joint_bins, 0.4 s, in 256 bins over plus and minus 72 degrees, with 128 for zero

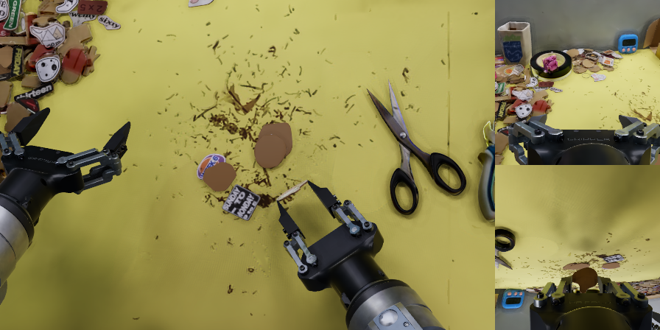R joints -65 43 -30 105 -148 -5 -17, 331 -39 47, 69 55 -48, -59 80 6, 38. L joints 89 -81 -30 -115 -5 30 6, 414 198 94, 79 -15 -59, -17 -98 1, 103. Camera 153 -195 871, 25 24 -94, 6 -97 -24

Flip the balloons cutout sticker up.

132 131 123 121 122 125 127 74 128 128 128 128 128 128 128 255
